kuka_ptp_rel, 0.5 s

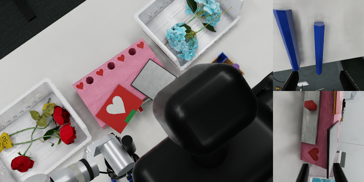R joints -6 -41 73 -97 -94 -58 117, 191 -130 102, 87 26 -41, 39 12 91, 43. L joints -57 54 -94 -117 49 66 14, 85 184 73, -25 6 -97, -24 -97 1, 74. Camera 104 121 1354, 15 -11 -98, -60 -80 0

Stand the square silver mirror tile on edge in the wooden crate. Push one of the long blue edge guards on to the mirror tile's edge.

R: PTP_REL {A1 -0.79, A2 -0.06, A3 -0.21, A4 0.78, A5 0.38, A6 0.63, A7 1.35}
R: GRIP(42.0)
L: PTP_REL {A1 0.81, A2 -1.21, A3 -0.40, A4 1.88, A5 -0.89, A6 -0.35, A7 0.04}
L: GRIP(42.2)
